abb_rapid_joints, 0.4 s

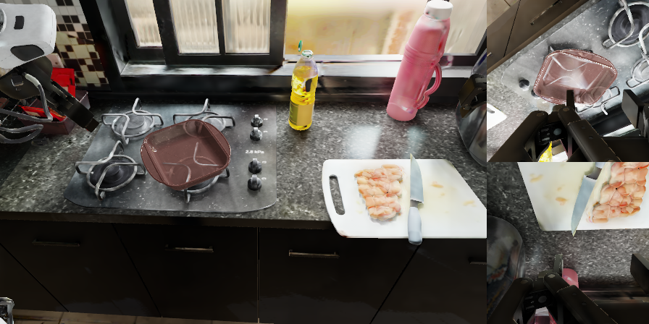R joints -3 -33 0 -154 0 141 -6, 445 -405 306, 35 -1 -94, -2 100 -1, 70. L joints -18 -60 9 -162 5 127 19, 347 323 356, 39 -13 -91, 54 83 11, 52. Camera -103 0 713, 70 7 -71, 7 -100 -3
T_ROB_R: MoveAbsJ [-2.8,-33.2,0.2,-153.6,0.2,141.2,-6.1], vmax, fine, tool0;
T_ROB_R: g_MoveTo 69.9;
T_ROB_L: MoveAbsJ [-17.9,-59.9,9.1,-162.4,5.3,127.0,18.6], vmax, fine, tool0;
T_ROB_L: g_MoveTo 52.1;

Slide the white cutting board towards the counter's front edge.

T_ROB_R: MoveAbsJ [-2.3,-19.2,2.0,-147.0,0.0,144.3,-3.7], vmax, fine, tool0;
T_ROB_R: g_MoveTo 69.5;
T_ROB_L: MoveAbsJ [-26.5,-52.6,8.5,-160.3,4.5,128.9,25.6], vmax, fine, tool0;
T_ROB_L: g_MoveTo 51.9;
